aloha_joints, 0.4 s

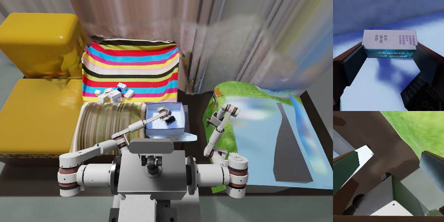R joints 132 -89 -72 -110 -22 149 9, 394 -399 91, 0 0 -100, -67 -74 0, 78. L joints -125 -110 152 -57 0 74 -53, 638 -52 -73, 45 -9 -89, -20 -98 0, 60. Camera -192 -36 1284, 53 -2 -85, 0 -100 2
[-2.173, -1.915, 2.654, -0.998, 0.000, 1.288, -0.928, 0.77, 2.309, -1.554, -1.260, -1.913, -0.384, 2.600, 0.162, 1.00]

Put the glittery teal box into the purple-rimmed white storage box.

[-2.166, -1.920, 2.650, -0.973, 0.008, 1.266, -0.926, 1.00, 2.309, -1.554, -1.260, -1.913, -0.384, 2.600, 0.162, 1.00]
